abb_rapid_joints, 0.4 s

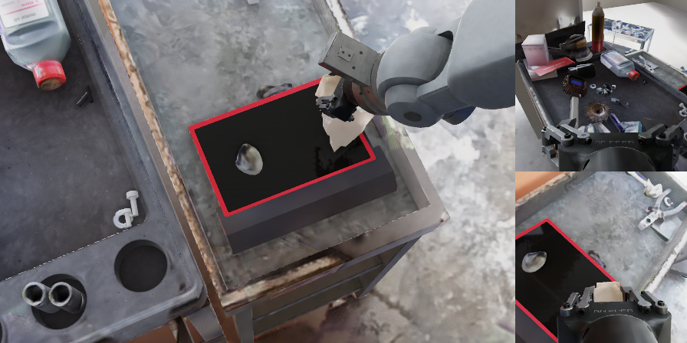R joints -136 -66 53 107 103 -8 19, 497 -153 -71, 43 18 -88, 77 -59 26, 39. L joints 143 -53 -112 -121 -53 35 52, 291 455 174, 73 -33 -59, -38 -92 5, 102. Camera 79 25 865, 31 -6 -95, -18 -98 0
T_ROB_R: MoveAbsJ [-135.5,-66.1,52.9,106.8,102.9,-8.2,18.6], vmax, fine, tool0;
T_ROB_R: g_MoveTo 38.8;
T_ROB_L: MoveAbsJ [143.3,-53.4,-112.1,-121.4,-53.2,34.6,52.4], vmax, fine, tool0;
T_ROB_L: g_MoveTo 101.8;

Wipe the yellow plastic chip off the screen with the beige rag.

T_ROB_R: g_MoveTo 0.0;
